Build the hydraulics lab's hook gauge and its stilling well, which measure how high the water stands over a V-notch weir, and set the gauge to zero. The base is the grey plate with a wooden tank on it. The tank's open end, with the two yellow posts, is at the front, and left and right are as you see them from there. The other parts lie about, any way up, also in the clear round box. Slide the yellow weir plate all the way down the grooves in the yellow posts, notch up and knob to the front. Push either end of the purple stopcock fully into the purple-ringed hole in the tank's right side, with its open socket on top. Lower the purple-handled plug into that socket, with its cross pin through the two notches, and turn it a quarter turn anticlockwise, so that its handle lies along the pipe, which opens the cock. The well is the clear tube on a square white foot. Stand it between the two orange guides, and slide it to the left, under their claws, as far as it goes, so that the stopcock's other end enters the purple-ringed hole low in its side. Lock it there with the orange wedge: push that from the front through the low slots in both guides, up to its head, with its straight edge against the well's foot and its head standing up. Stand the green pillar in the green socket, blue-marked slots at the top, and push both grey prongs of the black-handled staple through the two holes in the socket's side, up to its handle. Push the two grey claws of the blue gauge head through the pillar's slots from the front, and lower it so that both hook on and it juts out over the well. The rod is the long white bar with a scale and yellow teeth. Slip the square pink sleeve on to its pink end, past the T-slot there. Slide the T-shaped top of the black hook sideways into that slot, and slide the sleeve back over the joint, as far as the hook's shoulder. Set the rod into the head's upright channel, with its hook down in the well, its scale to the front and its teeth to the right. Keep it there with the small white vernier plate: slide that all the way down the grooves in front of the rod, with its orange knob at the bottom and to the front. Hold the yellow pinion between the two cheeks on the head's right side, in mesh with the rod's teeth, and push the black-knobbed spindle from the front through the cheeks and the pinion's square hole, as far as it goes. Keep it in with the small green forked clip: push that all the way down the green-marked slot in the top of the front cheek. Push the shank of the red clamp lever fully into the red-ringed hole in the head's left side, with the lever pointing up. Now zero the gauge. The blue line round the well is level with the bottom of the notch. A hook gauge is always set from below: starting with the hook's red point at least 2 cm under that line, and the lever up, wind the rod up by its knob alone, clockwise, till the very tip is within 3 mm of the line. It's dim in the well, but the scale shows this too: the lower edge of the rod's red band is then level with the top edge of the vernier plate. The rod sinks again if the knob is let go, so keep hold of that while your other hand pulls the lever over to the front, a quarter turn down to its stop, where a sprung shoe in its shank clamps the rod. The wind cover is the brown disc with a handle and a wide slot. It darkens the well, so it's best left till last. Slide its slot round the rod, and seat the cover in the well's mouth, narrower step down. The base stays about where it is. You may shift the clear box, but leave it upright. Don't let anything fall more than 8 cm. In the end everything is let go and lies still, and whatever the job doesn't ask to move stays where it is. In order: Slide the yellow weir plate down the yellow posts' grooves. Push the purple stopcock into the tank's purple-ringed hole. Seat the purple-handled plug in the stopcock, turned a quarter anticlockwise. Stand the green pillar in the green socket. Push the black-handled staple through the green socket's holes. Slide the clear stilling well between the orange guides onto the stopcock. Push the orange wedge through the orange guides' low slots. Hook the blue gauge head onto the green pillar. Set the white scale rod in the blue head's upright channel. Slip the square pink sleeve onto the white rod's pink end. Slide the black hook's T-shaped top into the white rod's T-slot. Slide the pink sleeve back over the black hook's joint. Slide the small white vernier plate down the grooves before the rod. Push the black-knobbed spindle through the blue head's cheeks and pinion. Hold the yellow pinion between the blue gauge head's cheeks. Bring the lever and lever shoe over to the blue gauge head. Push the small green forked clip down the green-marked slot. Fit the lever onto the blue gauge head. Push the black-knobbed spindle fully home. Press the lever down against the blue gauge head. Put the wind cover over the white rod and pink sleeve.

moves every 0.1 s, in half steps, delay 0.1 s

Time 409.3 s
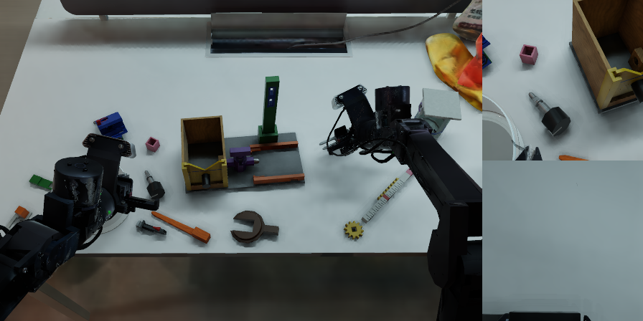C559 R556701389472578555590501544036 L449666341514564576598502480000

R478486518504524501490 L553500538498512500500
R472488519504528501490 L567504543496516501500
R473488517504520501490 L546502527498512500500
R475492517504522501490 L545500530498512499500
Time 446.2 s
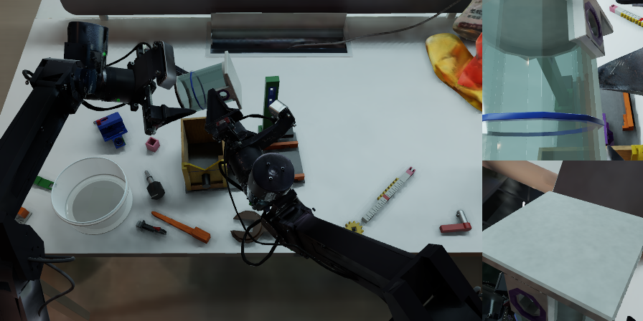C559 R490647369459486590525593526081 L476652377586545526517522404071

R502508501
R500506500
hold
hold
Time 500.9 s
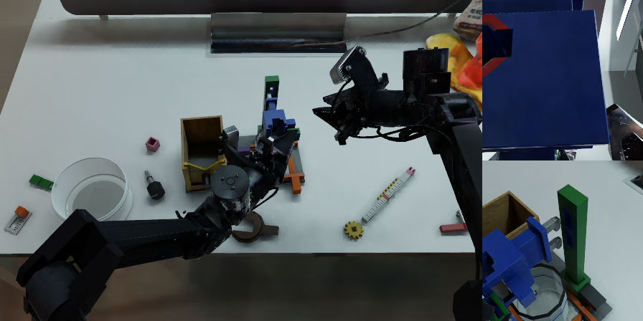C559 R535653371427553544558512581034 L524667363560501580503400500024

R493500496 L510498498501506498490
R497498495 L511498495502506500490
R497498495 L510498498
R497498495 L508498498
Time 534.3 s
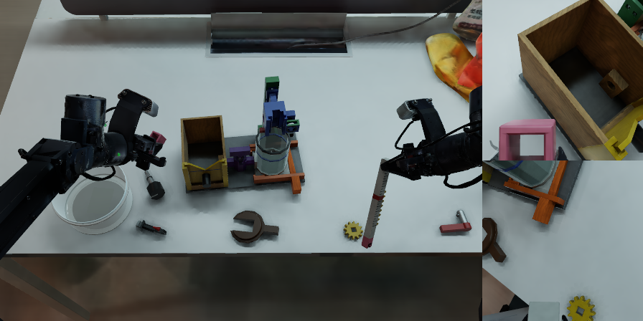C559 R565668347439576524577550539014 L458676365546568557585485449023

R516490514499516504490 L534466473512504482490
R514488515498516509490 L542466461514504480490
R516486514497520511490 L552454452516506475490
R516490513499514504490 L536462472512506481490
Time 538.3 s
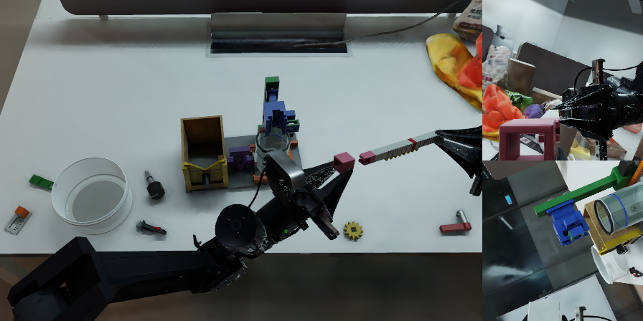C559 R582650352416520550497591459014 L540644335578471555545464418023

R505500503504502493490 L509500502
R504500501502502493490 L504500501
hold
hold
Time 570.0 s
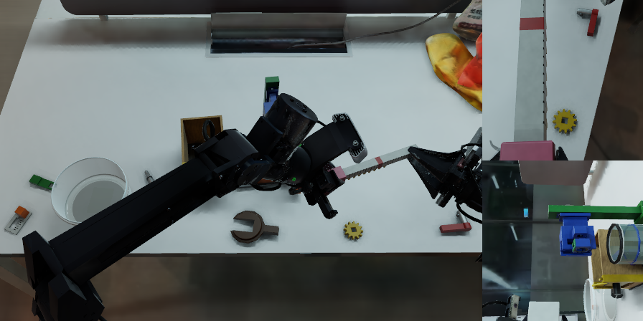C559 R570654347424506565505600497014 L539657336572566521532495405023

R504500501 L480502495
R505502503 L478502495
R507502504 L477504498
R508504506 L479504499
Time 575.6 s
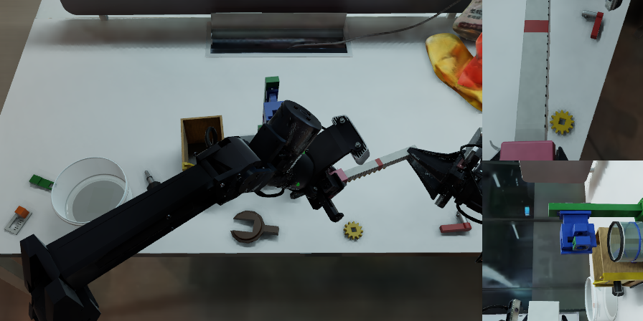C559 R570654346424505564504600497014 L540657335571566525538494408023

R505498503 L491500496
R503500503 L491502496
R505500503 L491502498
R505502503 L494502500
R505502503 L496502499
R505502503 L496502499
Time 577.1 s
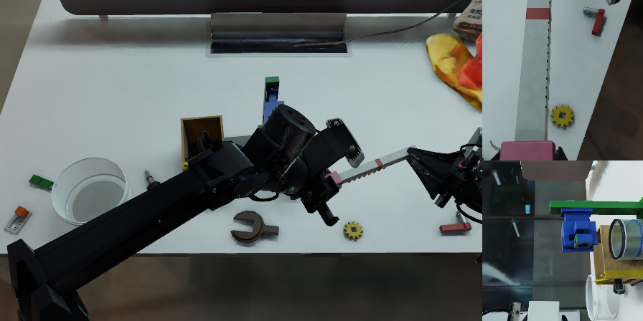C559 R570654346423505564504600496014 L537657334570566526540494408023

R505502505 L491502496
R505502505 L491502496
R505502505 L491502496
R505500505 L491504496
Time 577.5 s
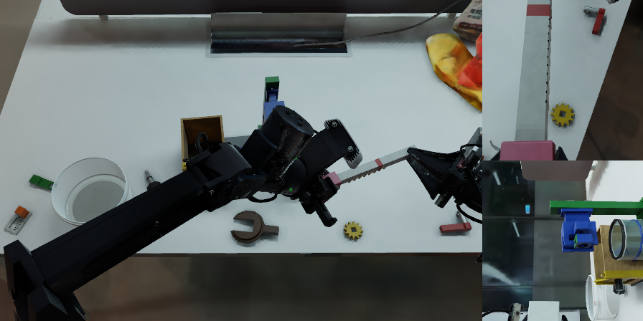C559 R570654346423505564504600496014 L537657334570566526540494408023

R505500505 L491504496
R505500505 L490504494
R505502505 L491504496
R505500505 L493504496
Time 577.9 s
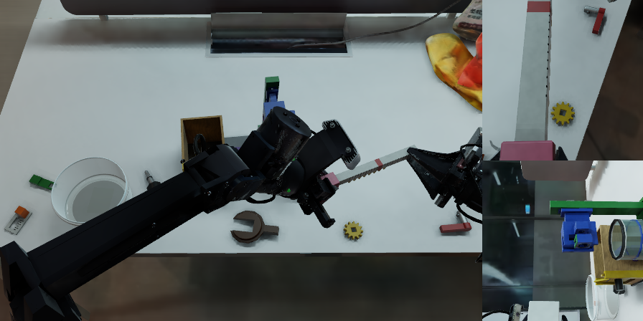C559 R570654346423505564504600496014 L536657333570566527540494408023

R505500505 L493504498
R505500503 L493504498
R505500503 L493504496
R505500503 L495504497
R505502503 L495504497
R503500503 L497502497
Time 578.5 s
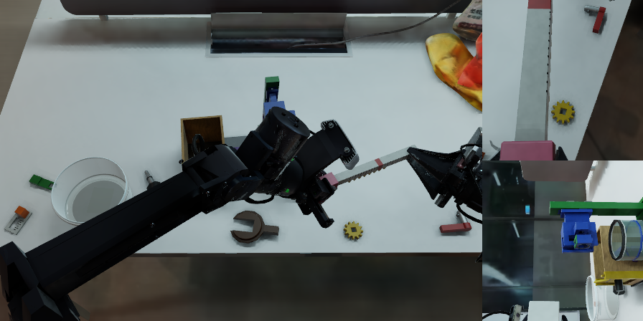C559 R570654346423505564504600496014 L536657333570566527540494409023

R503500503 L497502497
R503500503 L497502497
R503500503 L497502497
R503500503 L497502497
R503500503 L497502497
R503500503 L497502497
R505500503 L497504497
R503500503 L500504498
R503500503 L504502499
R503500503 L504502499499502502519
R505500503 L504504499498502500519
L504504499498502500516
R468498479500480502490 L519492495502506493500
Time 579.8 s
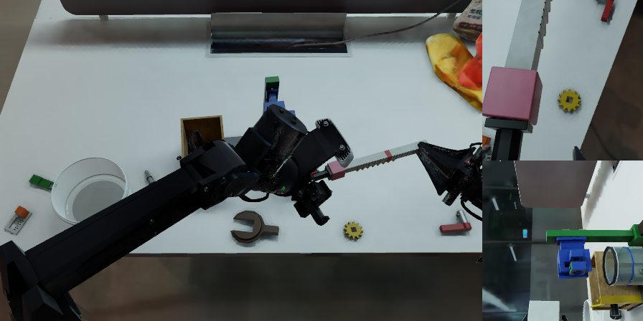C559 R576654350432506573505600496014 L533658335566570527543494410039

R458498473500474502490 L527488491504508491500
R467498475500476502490 L529486493504508491500
R476498479500480502490 L524488496504508491500
R483498484499486502490 L515492500503504495500
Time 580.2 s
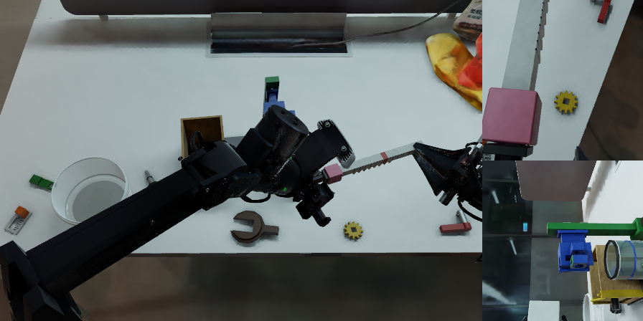C559 R573654348428506569505600496014 L534658334568569526542493409041

R489500490498492500490 L507494502
R495500495
R497500497
R500498498
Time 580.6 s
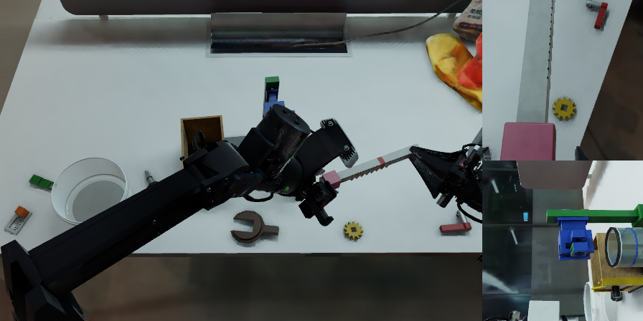C559 R571655347425506566504600496014 L535657334569567526541494409041

R500498498
hold
hold
hold
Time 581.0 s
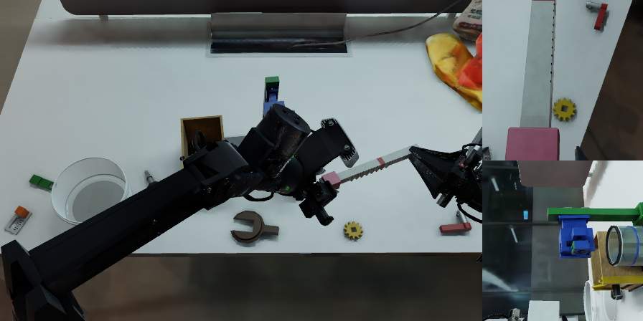C559 R571654347425506566505600496014 L535657334569567526540494409041

hold
L486488493
L472476488
L459464486
L457462484
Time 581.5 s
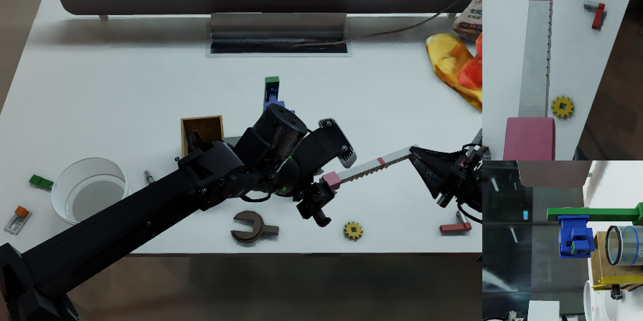C559 R571654347425506566505600496014 L534654333570567526540494408041

L455468487
L455470485
L470482487
L483494492
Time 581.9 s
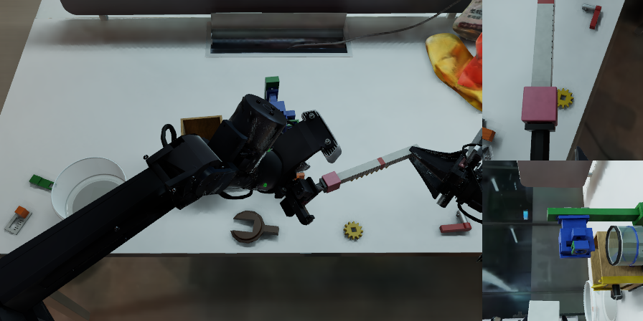C559 R571654347425506566505600496014 L527647331570566526540494408041

L491502498
L493504498
L493502498
L493502498
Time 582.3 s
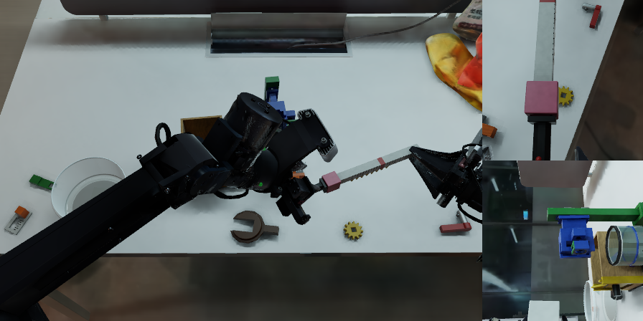C559 R571654347425506566505600496014 L526647330570567526540494409041

L496500499
hold
hold
hold
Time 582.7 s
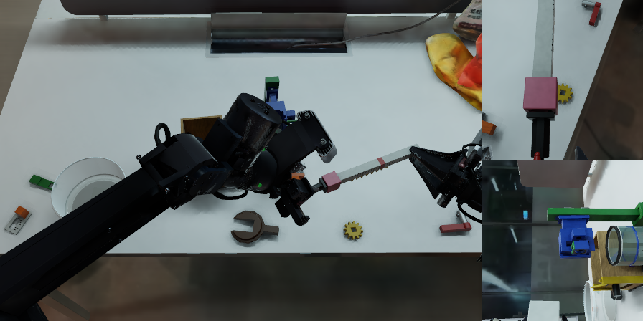C559 R571654347425506566505600496014 L526647330569567526540494409041

R484482502506502490490
R468466502510506483490
R455456503515510471490
R456458505516512467490
R458464506516514465490
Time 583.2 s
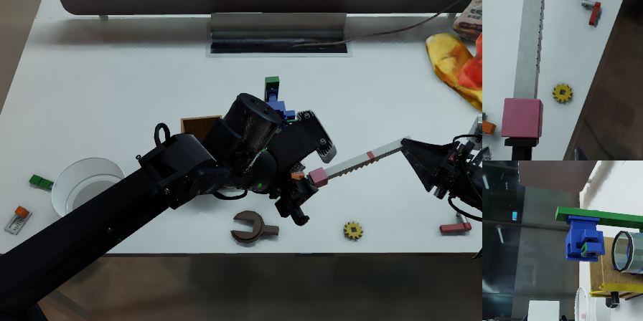C559 R565647347428510568517599503014 L525647330569567526540494409041

R461468508518514465490
R463472507517516463490
R465470507517516463490
R467470506517516463490
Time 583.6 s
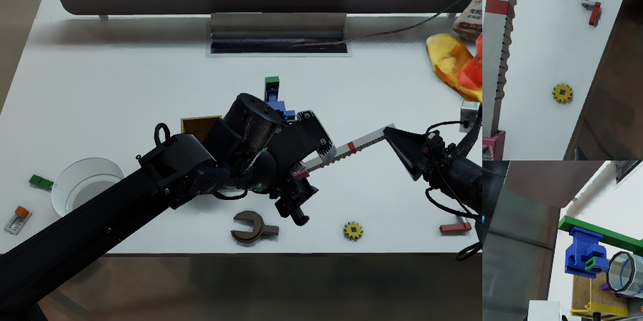C559 R556640347436517575539591512014 L525647330569567526540494409041

R467472506519514462490
R467474506519514462490 L485496514506494490500
R468472506519516462490 L470492526512486482500
R469470508520516464490 L466492546520480472500
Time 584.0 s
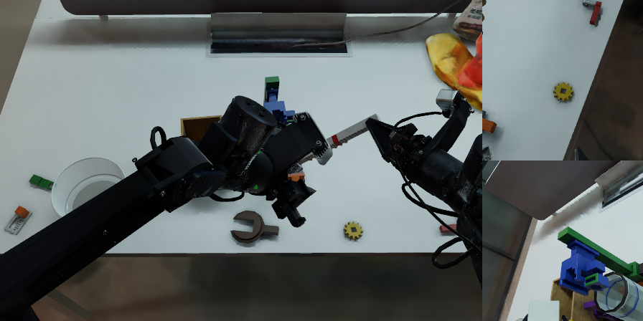C559 R548634348446523581560578518014 L523648330570566527541494409041

R469468508522516464490 L471496557523478469500
R467470508522516464490 L476508562523476469500
R467470506521516462490 L477514564524476471500
R465470509521516462490 L480518561524478471500
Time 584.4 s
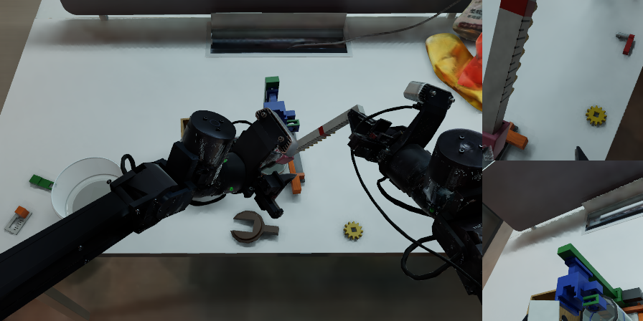C559 R541629348457523587577559522014 L517651339575550543551497414041

R463472509519516462490 L481520556524480471500
R461474510520516464490 L478522553522480474500
R461474508522516464490 L477524549522482474500
R457474509522516464490 L476528545520482474500
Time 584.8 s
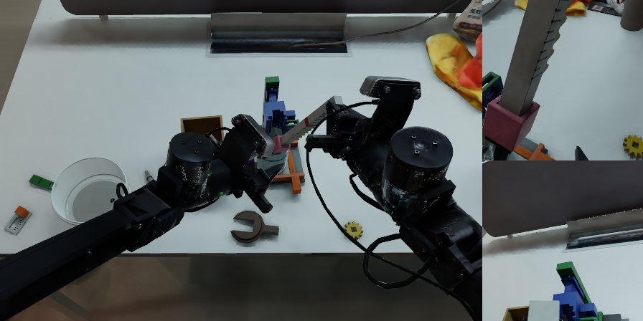C559 R532624348468522592590537522014 L513657347576532556560498420041

R451472510524516463490 L473536540519482477500
R447486509524516465490 L471534532519484477500
R447502509523516467490 L470532526519484479500
R467502508515514480490 L478516518514488484500
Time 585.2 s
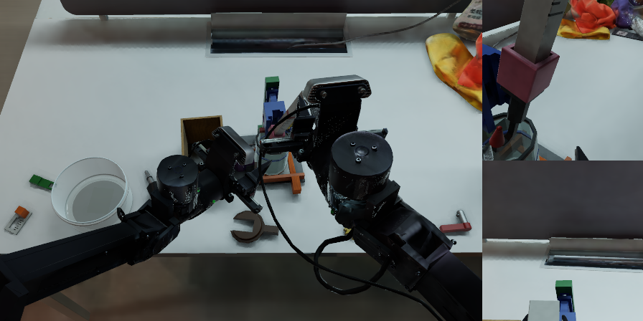C559 R521622349479516596597512520014 L508666353574517566567498426041

R490516509511510487490 L479512514513490484500
R502524508508508492490 L476516510513490484500
R500530506507506494490 L473526509509490487500
R499518504505504497490 L483510506506492492500
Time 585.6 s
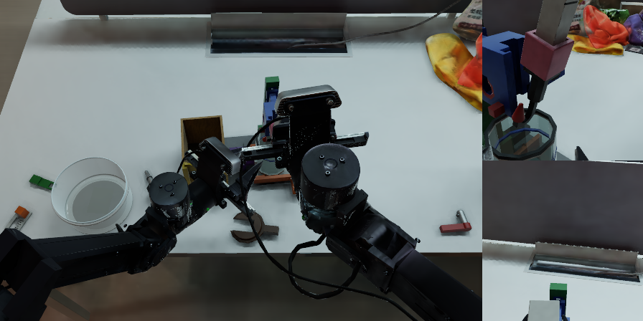C559 R518626350484513598599501516014 L504671355571507570570498429041

R500508502504504501490 L484502504506494492500
R500506502 L484508502506494492500
R500508502 L482514502504494493500
R500508502 L484512502504494493500
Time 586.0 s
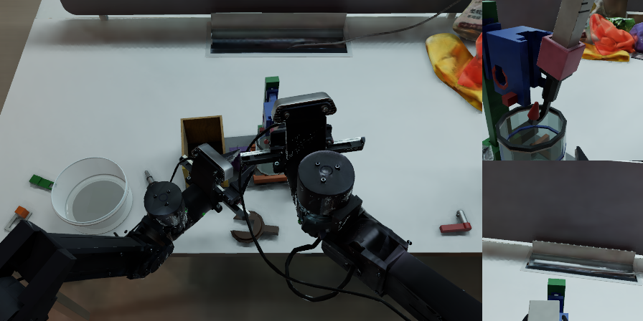C559 R518629351485512598599499515014 L501673355570502572572498430041

R500508502 L484508502504494493500
R500508502 L484510502504494493500
R501510504 L484510502504494493500
R501506504 L488506501503494495500
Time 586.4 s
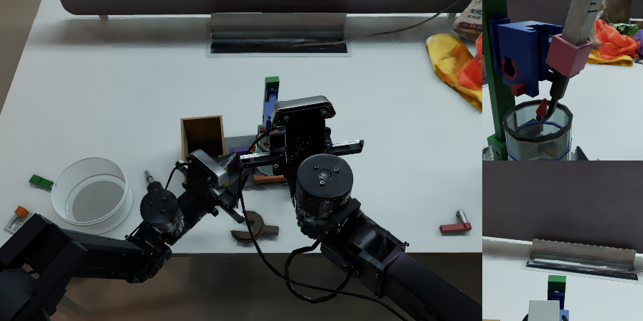C559 R518631351485512598599500515014 L499675355569497573573497431041

L492502502
L495500503
L497500503
L497502503
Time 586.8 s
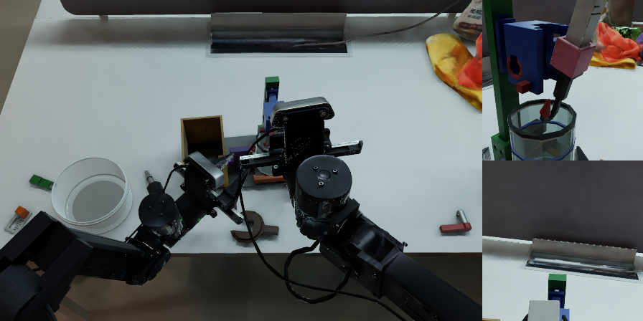C559 R518631351485512598599500515014 L498675355568496573573497432041

L495502503
L497502503
hold
hold
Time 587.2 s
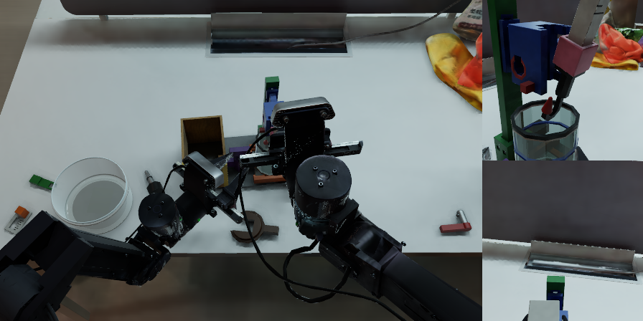C559 R518631351486511598599500514014 L498675355567496574574497433041

hold
hold
R500514500
R500526502
R501534504502500500490
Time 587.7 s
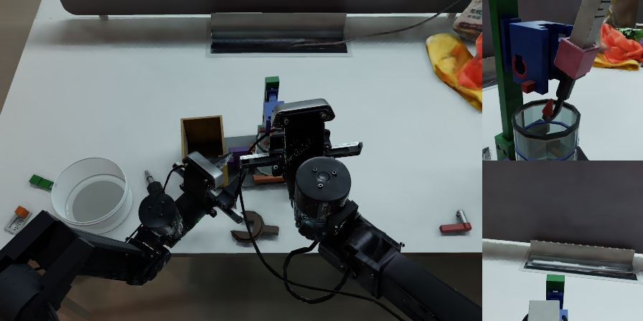C559 R518633351486511598599500514014 L498675355567496574574497433041

R501532504
R499528504
R500526506
R500524508
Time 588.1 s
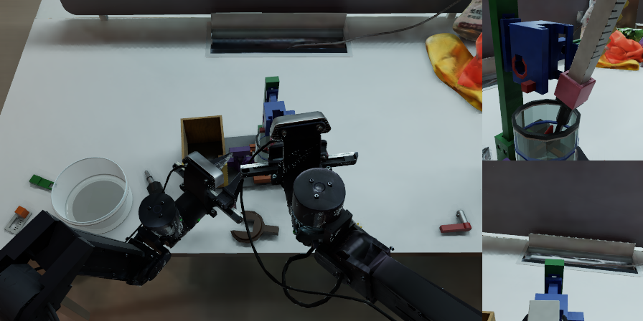C559 R518640352487511599599500513014 L498675355567496574574497433041

R498524509
R497516511498500499490
R496508516494500500490
R497500521489500499490
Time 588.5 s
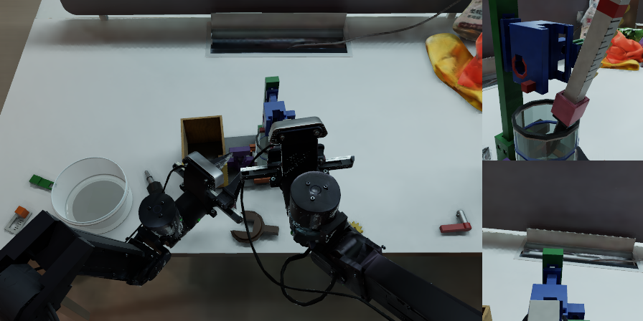C559 R518644354487512598599499513014 L498675355567496574574497433041

R498494523485498500490
R495496522483498498490
R495498522481498499490
R495502520483498498490
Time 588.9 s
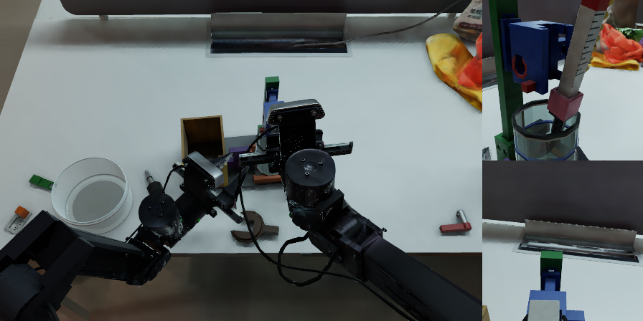C559 R518643358488520597599499513014 L498675355567496574574497433041

R498502517485500500490
R497500513487500499490
R499498513487500499490
R499498513487498499490
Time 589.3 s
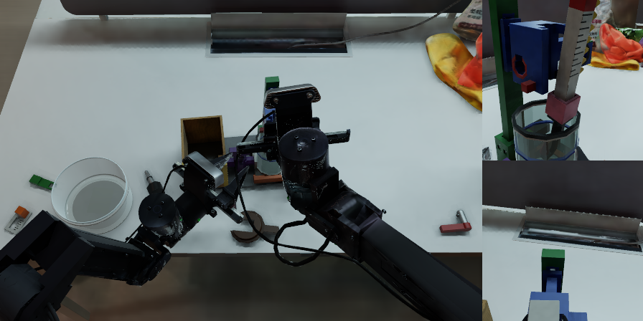C559 R517643361488528595599499513014 L498675355567496574574497433041

R500500515487498499490
R498500509490500501490
hold
hold
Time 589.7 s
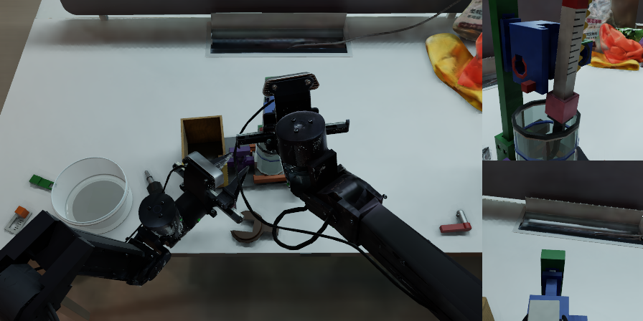C559 R517643364488533593599499513014 L498675355567496574574497433041

hold
hold
hold
hold
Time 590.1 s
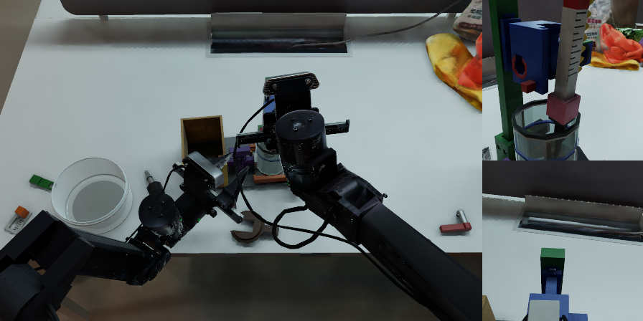C559 R517643364488534593599500513014 L498675355567496574574497433041

hold
hold
R499500502
R498498507498498499490
R498500509
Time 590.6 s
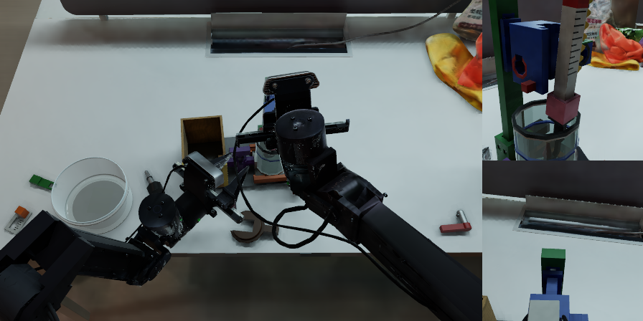C559 R517642364488534593599500513014 L498675355567496574574497433041

R501502510496500499490
R502502510494500500490
R501502512494500500490
R503502512494502500490
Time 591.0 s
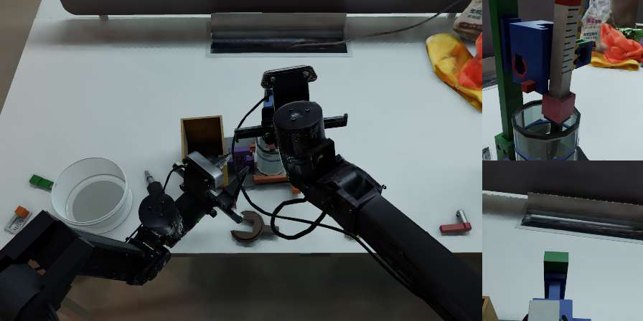C559 R516642366487537592599500514014 L498675355567496574574497433041

R501504512493502498490
R501504512493500498490
R503502512494500500490
R503502512
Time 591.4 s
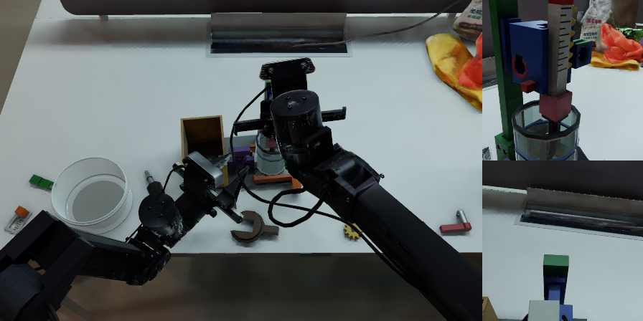C559 R516642368487540591599500514014 L498675355567496574574497433041

R503502512494500500490
R501502512
R501502512
R502502514
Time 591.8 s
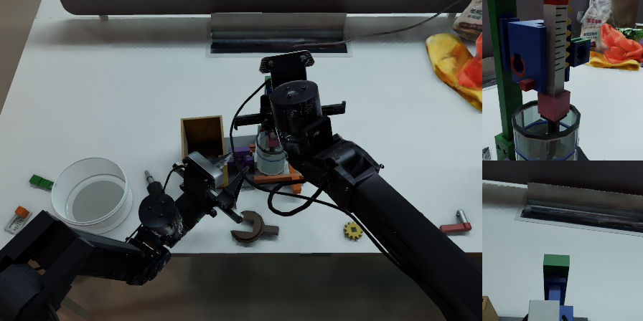C559 R516642370487543589599500514014 L498675355567496574574497433041

R504500516
R504496516
R504494517
R506492515
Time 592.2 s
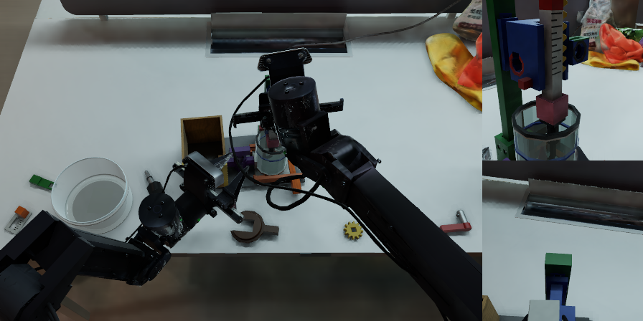C559 R515643371487545588599500515014 L498675355567496574574497433041

R505494511
R506494509
R506494509
R506494509
R506494509
R504494507
R504494507
